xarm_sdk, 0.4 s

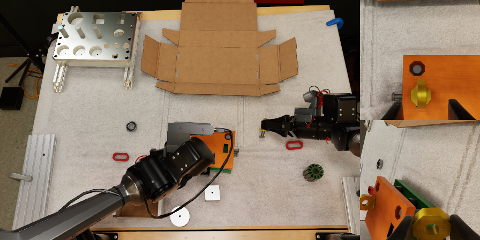R 301 -148 85, 28 82 -49, 28 -56 -78, 29. L 237 63 127, 60 -13 -79, -11 -99 7, 35. Camera 11 33 853, 37 6 -93, 0 -100 -7
right.set_servo_cartesian([300.8, -148.1, 85.2, -122.4, -22.5, -5.0])
right.set_gripper_position(249)
left.set_servo_cartesian([236.6, 62.5, 127.2, 174.8, -37.7, -3.4])
left.set_gripper_position(294)

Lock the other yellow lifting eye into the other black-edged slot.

right.set_servo_cartesian([285.6, -118.3, 100.4, -121.3, -42.2, 6.2])
right.set_gripper_position(54)
left.set_servo_cartesian([237.2, 62.9, 116.1, 179.9, -39.8, -7.8])
left.set_gripper_position(286)
